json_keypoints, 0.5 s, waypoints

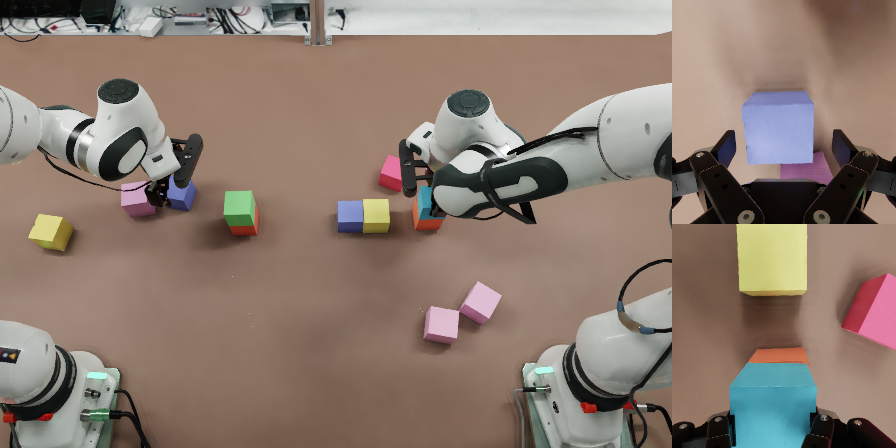R 382 -260 94, -1 -2 -100, 100 2 -1, 53. L 444 353 59, 0 1 -100, -97 23 1, 88. Camera -147 -18 1094, 43 -2 -90, -2 -100 1
{"right": {"points": [382.6, -257.7, 214.3, 345.5, -260.1, 94.6, 418.1, -259.0, 94.1]}, "left": {"points": [444.1, 352.2, 178.7, 391.1, 365.6, 59.1, 496.0, 341.0, 58.4]}}

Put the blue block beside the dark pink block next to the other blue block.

{"right": {"points": [386.8, -260.4, 226.7, 332.1, -260.5, 106.9, 440.5, -259.3, 106.5]}, "left": {"points": [447.9, 350.9, 151.3, 416.2, 358.0, 31.4, 479.7, 344.7, 31.3]}}
